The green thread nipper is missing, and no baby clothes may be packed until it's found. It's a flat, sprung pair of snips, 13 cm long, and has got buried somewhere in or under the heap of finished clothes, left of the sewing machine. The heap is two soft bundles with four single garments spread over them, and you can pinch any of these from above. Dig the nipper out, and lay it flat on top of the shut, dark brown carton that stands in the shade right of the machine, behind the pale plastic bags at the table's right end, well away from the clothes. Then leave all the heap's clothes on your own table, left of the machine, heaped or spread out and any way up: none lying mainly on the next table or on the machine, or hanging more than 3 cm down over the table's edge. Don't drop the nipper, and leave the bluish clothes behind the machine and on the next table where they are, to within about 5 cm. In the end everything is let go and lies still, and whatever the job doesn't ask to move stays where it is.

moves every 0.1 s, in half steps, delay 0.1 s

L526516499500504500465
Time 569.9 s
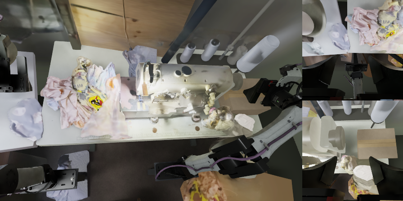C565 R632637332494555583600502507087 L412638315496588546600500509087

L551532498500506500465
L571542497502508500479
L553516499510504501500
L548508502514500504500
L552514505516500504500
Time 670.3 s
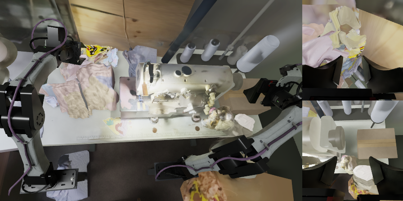C565 R632637332494555583600502507087 L445680389510573568506431572051

L503402442497498496537
L510438435483496492523
L526452427470492486500
L540436422466488482500
L550430422464486479500
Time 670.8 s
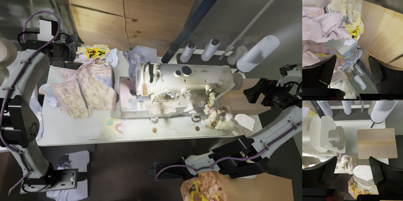C565 R632637332494555583600502507087 L447670378512579560504439579087

L551442418460484479500
L549466416454482480500
L544488421454480482500
L532502440459482487500
L526522455465486491500
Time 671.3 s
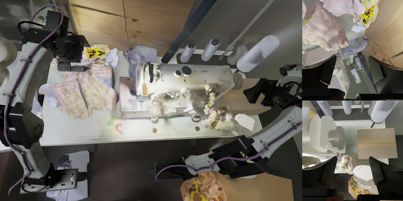C565 R632637332494555583600502507087 L458661366517589543494457590087

L520528470470488496500
L517524478476490497500
L516514486482490498500
L511506489486492498500
L509504491490492499500
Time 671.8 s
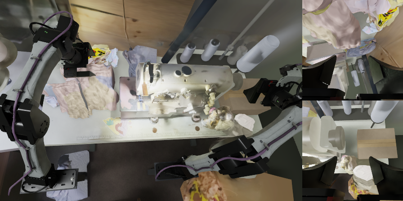C565 R632637332494555583600502507087 L462667362517594529490472596087

L509504493490492501500
L509506491490492501500
L509508493488492500500
L503504494492494501500
L499498496494494501500
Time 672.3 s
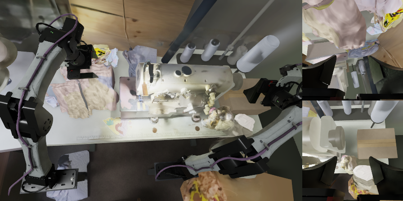C565 R632637332494555583600502507087 L465670361517595524488477597087

L497494496496494501500
L496492498498494502500
L496492498
L496494498
L496494499
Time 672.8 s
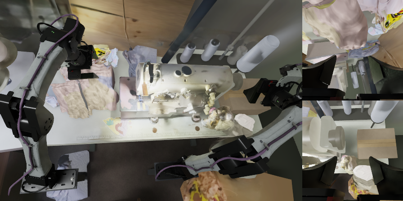C565 R632637332494555583600502507087 L465670360517596523487479597087

L496496499
L496498499
L496504499
L496504499
L496504499
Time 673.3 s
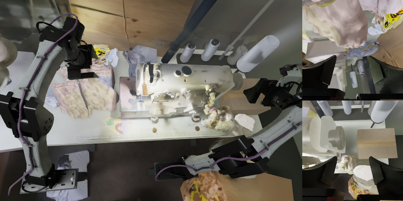C565 R632637332494555583600502507087 L465669360517596523486479597087

L498504500
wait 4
L496508499496500498500
L494512501494500497500
L492514501492500497500
L490516501493500495500
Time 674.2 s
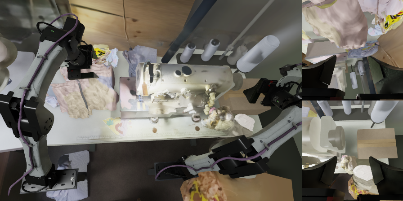C565 R632637332494555583600502507087 L465670360516596522486480597087

L488510502493500495500
L487502504495500493500
L487502504493500491500
L490504503493502491500
L492500501493502489500
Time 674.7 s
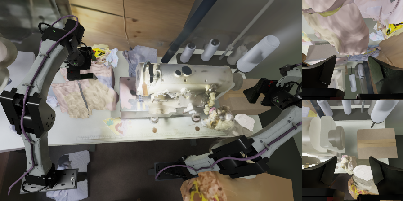C565 R632637332494555583600502507087 L463674361515597517484485598087

L492500499493502489500
L492500499493502489500
L494500501493502489500
L494500501493502489500
L490504501491502489500
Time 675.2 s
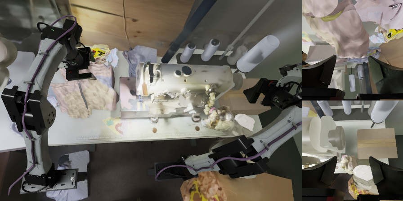C565 R632637332494555583600502507087 L461676361517598514484489598087

L490508499491502489500
L488512496491502491500
L487516494489502491500
L487518494489500493500
L487524494489500495500
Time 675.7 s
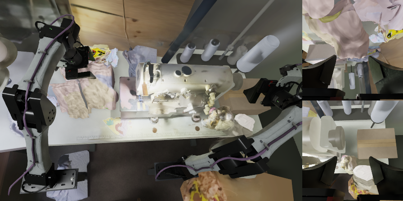C565 R632637332494555583600502507087 L461676363521597513484490598087

L489530493488500496500
L489532493488500496500
L489538493488500498500
L489544493488500498500
L489546493488500498500
L500500500500500500500
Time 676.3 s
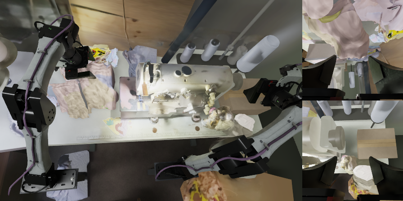C565 R632637332494555583600502507087 L461677363523597513484491598087

L500500500
hold
L496502501
L496508501
L496514501
L496518501
L496518499500500500495
L496518499500500500495
L496516501498500502495
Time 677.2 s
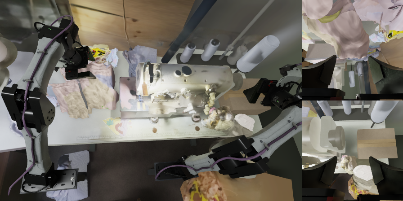C565 R632637332494555583600502507087 L461677363524596513484491598086

L494516501498500502490
L494516501498498502495
L494516501498498502490
L494516501498498502495
L494516501498500502495
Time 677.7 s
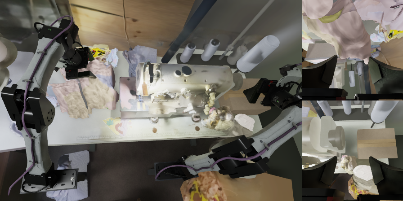C565 R632637332494555583600502507087 L461677363524596513484491598081

L494516501498500502495
L494516501498500502505
L494516501
L494516501
L494516501
L494516501
L494516501
L494516501
L494516501
L494516501
L492496499502498502500
L490474497508496501500
L489456495512496502500
L487436492516496500500
L481414492522494501500
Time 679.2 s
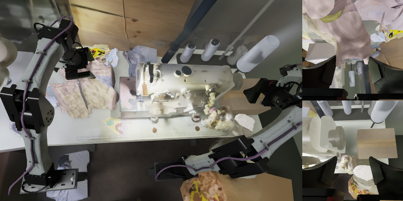C565 R632637332494555583600502507087 L461677362524596513484491598081

L477392493528494500500
L471368492536494501500
L462354495542494499505
L454356496544494502505
L450364496544494502500
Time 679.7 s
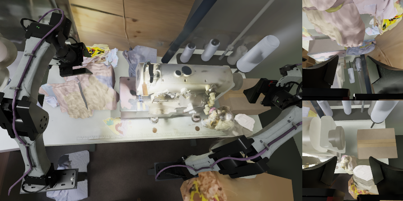C565 R632637332494555583600502507087 L457661360522594527481477595073

L450372494542496503505
L452370494544498504505
L466396498536500503500
L479418503530502502505
L491434507526502501500
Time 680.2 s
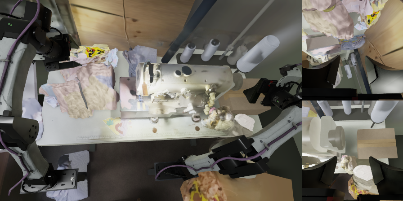C565 R632637332494555583600502507087 L450649358519590538478466591066

L493442505524502501505
L493442505524502501505
L493442505522502501500
L494448503520502501505
L496462503514500500500
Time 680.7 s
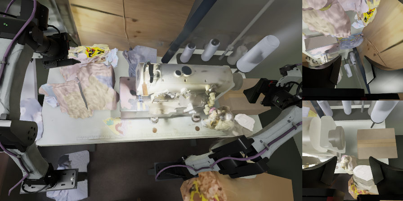C565 R632637332494555583600502507087 L450645359519588543479461590058

L497480506508500499505
L499492504504500499505
L501500504
L502502502500500500505
hold
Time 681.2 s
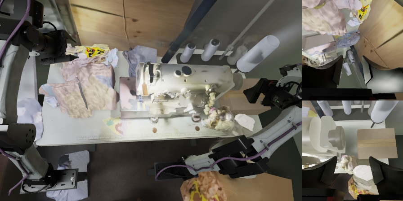C565 R632637332494555583600502507087 L449641359519586548479455587050

L502504498498500500505
L502504498498500500505
L502504498
L502504500498500500505
L502504498
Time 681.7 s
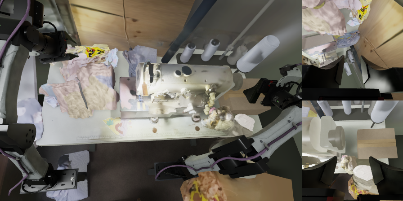C565 R632637332494555583600502507087 L449641359519586548479455587042

L502504498498500500505
L500504500498500500505
hold
L500504500498500500505
hold
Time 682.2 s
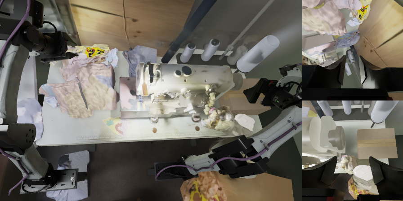C565 R632637332494555583600502507087 L449641359519586548479455587035

L500504500498500500505
L500504500498500500505
L500504500
L500504500498500500505
L500504500
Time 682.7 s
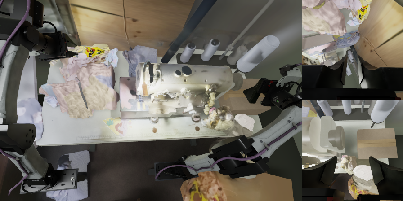C565 R632637332494555583600502507087 L449641359519585548479455587027

L500504498498500500505
L500506498498500500505
L500506498
L500506498498500500505
L500506498
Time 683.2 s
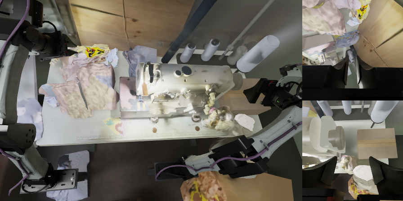C565 R632637332494555583600502507087 L449641359519585549479455587019

L500506498498500500505
L500506498498500500505
L500506498
L500506498498500500505
L500506498
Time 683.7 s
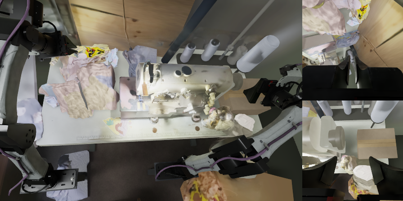C565 R632637332494555583600502507087 L449641359519585549479455587011

L500504498498500500505
L500502500498500500505
hold
L500500500500500500505
hold
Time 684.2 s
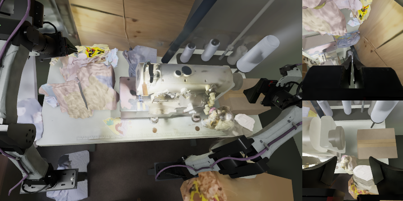C565 R632637332494555583600502507087 L449641359519586548479456587003

L500500502500500500505
L500500502500500500505
hold
L516526502494502501540
L532550502487504504540
L532558502485502504535
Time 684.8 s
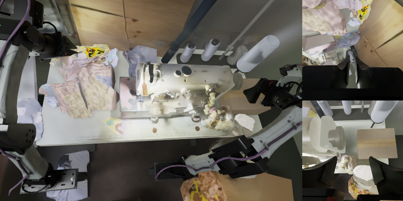C565 R632637332494555583600502507087 L449642359519586547480456588026

L542574505481504506509
L541580507481502508505
L533568508485500508500
L531572508485500508500
L527568511485498508500
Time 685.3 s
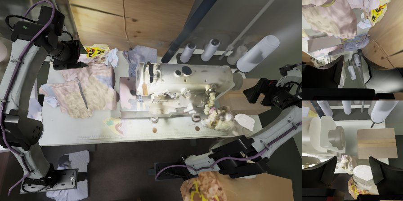C565 R632637332494555583600502507087 L458654358519592535485467593048

L525568513487498508500
L519552512491498507500
L513542512493498507500
L509536511493498507500
L506540513493498507500
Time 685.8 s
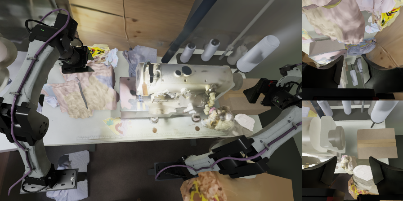C565 R632637332494555583600502507087 L461664359516595527486475596048

L509536511493498505500
L509522509497498506500
L507516509497498506500
L507516509
L507518511497498506500
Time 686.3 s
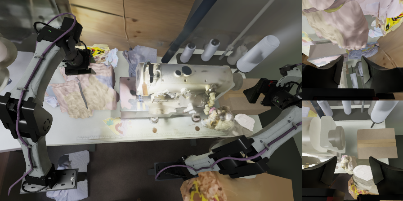C565 R632637332494555583600502507087 L462670360514596523487479597048

L507518509
L507512509
L505506507
L503504506
L503504506
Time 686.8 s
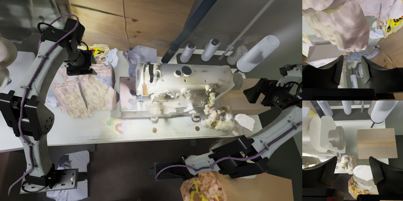C565 R632637332494555583600502507087 L463672360513597521487480597048

L503504506
L503504506
L503502506
L501500504
L499498504
hold
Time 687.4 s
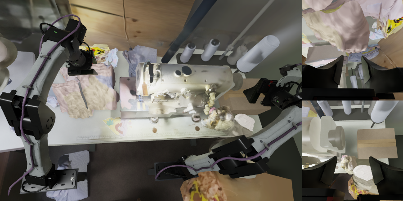C565 R632637332494555583600502507087 L464672361512597521486480597048

hold
hold
L500504502496500499500
L499510504
L500514502494502499500
L499522494490502499500
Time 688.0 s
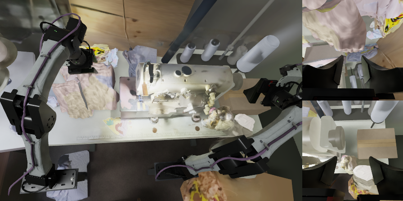C565 R632637332494555583600502507087 L464672362512597523486479597048

L497522496490502499500
L497520494490502499500
L497518492490502499500
L500520488492502499500
L498518488492502499500
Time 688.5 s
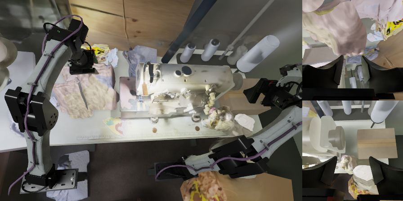C565 R632637332494555583600502507087 L464676364511597521486481597048

L498522488492502497500
L495528489492502497500
L497530490492502499500
L499530490494502499500
L497536490494502499500
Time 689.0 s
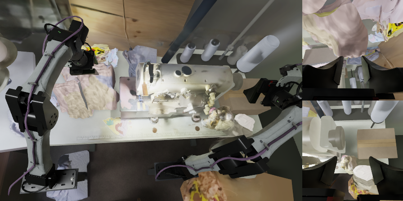C565 R632637332494555583600502507087 L464677364511597520486482597048

L500500500500500500500
L500500500
hold
L499506496
L497516494
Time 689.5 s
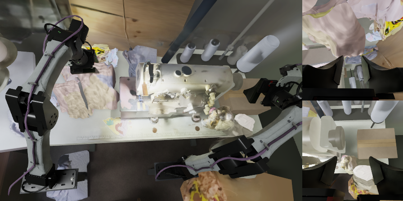C565 R632637332494555583600502507087 L464676365511597523486479597048

L497520494
L497526492
L497532492
L497530492
L497526492496500499460
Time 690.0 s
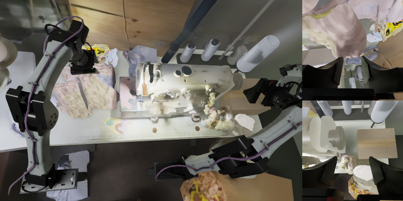C565 R632637332494555583600502507087 L464677365511597522486480597048

L497526490496500501460
L495526491496500501468
L493518495498500502493
L490518497
L491516495
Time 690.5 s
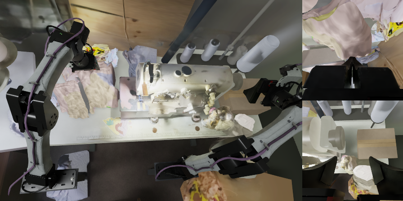C565 R632637332494555583600502507087 L465679365513597521486480597000

L493516495
L495516493
L493516493
L493516493
L493516493
L493516493
L493516493
L493516493
L493516493
L489494474495500507500
L485470458495498511500
L481468431498498516500
L478468406500498518500
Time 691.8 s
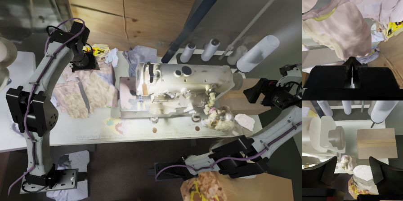C565 R632637332494555583600502507087 L465678364511597522487480597000

L478472390504500517500
L483476399508500513500
L491480432511500509500
L493496443511500507500
L491514440511500507500
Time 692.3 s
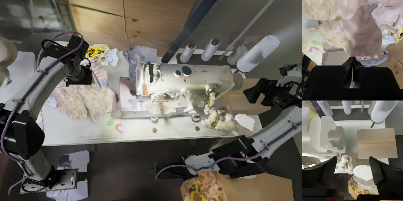C565 R632637332494555583600502507087 L462677345502598521489479597000

L490540438509500507500
L486564434503502510500
L485570446493502511500
L482594439486502514500
L473620428478500517500
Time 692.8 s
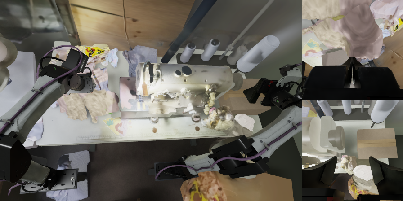C565 R632637332494555583600502507087 L464677342504592539489462592000

L470616422473500519500
L465616427465500522500
L460612434459500525500
L456610446455500524500
L456610462455500524500
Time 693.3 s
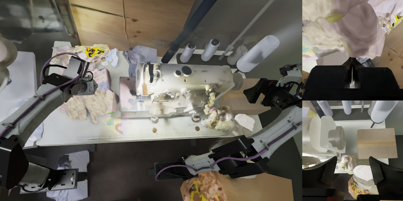C565 R632637332494555583600502507087 L465681344505588548487453587000

L459606471455502522500
L461600473455504520500
L468600468453508518500
L472596470456508516500
L475594475456508515500
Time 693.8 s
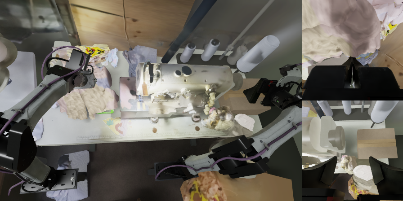C565 R632637332494555583600502507087 L462683353500589546487455588000

L474592483460506513500
L471590488462504511500
L471588490464502510500
L467592494466500510500
L460592483468498512500
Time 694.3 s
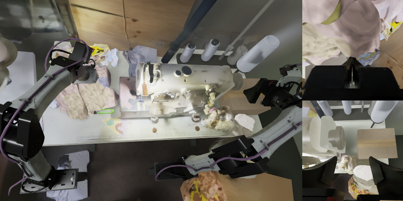C565 R632637332494555583600502507087 L465684358502591542491459591000

L450596478468496516500
L448594479468496516500
L448594483470496516500
L447594487470496516500
L447594489470494516500
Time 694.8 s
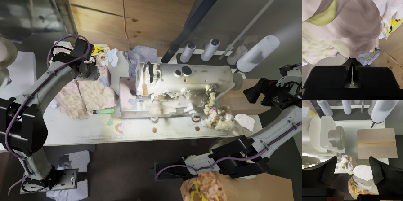C565 R632637332494555583600502507087 L465684361504591541492460591000

L447596487470494516500
L446598479470494516500
L447600469469496518500
L450600467469496518500
L450600465467496518500
